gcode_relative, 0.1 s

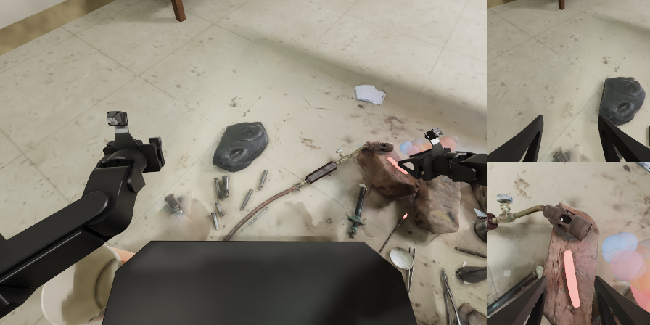R 564 -491 160, 57 27 -78, 43 -90 0, 50. L 520 269 329, 86 7 -50, 9 -100 1, 58. Base. Camera 219 27 765, 49 1 -87, 1 -100 -1

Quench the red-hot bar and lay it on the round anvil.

T1 G91 G1 X-1.7 Y-1.6 Z-3.5 A0.0 B0.0 C0.0 S49.8
T2 G91 G1 X0.0 Y0.0 Z0.0 A0.0 B0.0 C0.0 S59.4
